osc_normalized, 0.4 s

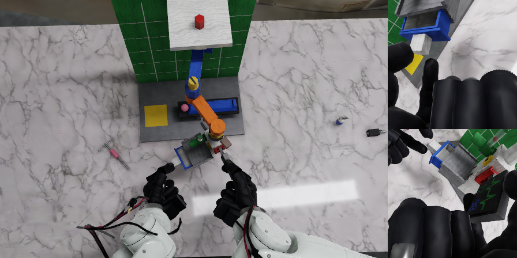R 352 -101 193, 94 35 4, -4 0 100, 40, tips -23 -127 201, -10 -176 195, -30 -137 94, -13 -136 82, 2 -128 80. L 373 31 122, 94 -34 7, 6 -3 -100, 22, tips -31 152 184, -21 171 180, -29 139 86, -18 136 76, 1 130 70. Camera 165 -24 1124, 29 0 -96, -2 -100 0

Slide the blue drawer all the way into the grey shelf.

[0.000, 0.000, 0.000, 0.000, 0.000, 0.000, 1.00, 0.000, 0.000, 0.000, 0.000, 0.000, 0.000, 0.000, 0.000, 0.000, 0.000, 0.000, 0.000, 0.000, 0.000, 0.000, 0.005, 0.064, -0.017, -0.006, 0.000, 0.001, 0.71, 0.011, 0.011, -0.005, 0.009, -0.016, -0.010, 0.000, 0.000, 0.000, 0.000, 0.000, 0.000, 0.000, 0.000, 0.000]
